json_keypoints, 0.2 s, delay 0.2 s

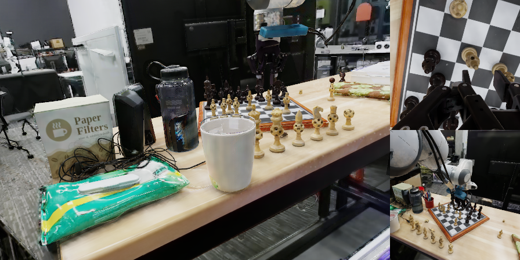R 558 -65 115, 0 2 -100, 33 94 2, 36. Camera -72 584 266, 83 -46 -33, -51 -85 -9
{"arm": {"points": [557.5, -68.0, 234.9, 548.7, -91.4, 114.3, 566.9, -38.9, 115.5]}}

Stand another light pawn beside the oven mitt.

{"arm": {"points": [553.6, -64.5, 232.5, 543.1, -90.1, 112.5, 562.1, -38.8, 112.4]}}
